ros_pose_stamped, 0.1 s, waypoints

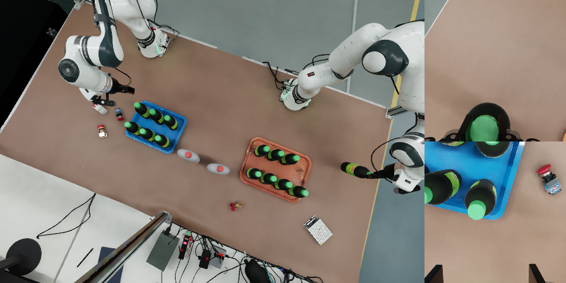R 424 -380 303, -23 -5 -97, 24 -97 0, 90. L 356 962 225, 12 7 -99, 54 -84 0, 31. Camera 647 178 1193, -16 -5 -99, -36 93 1
right_pose: {position: {x: 0.4236, y: -0.3802, z: 0.3031}, orientation: {x: 0.986, y: 0.118, z: -0.120, w: 0.013}}
right_gripper: {position: 0.0898}
left_pose: {position: {x: 0.3559, y: 0.9617, z: 0.2249}, orientation: {x: -0.957, y: -0.281, z: -0.069, w: 0.018}}
left_gripper: {position: 0.0308}

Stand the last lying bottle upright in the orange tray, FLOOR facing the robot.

right_pose: {position: {x: 0.4233, y: -0.3802, z: 0.3031}, orientation: {x: 0.985, y: 0.119, z: -0.126, w: 0.010}}
left_pose: {position: {x: 0.3591, y: 0.9563, z: 0.2278}, orientation: {x: -0.958, y: -0.279, z: -0.067, w: 0.020}}
left_gripper: {position: 0.0000}
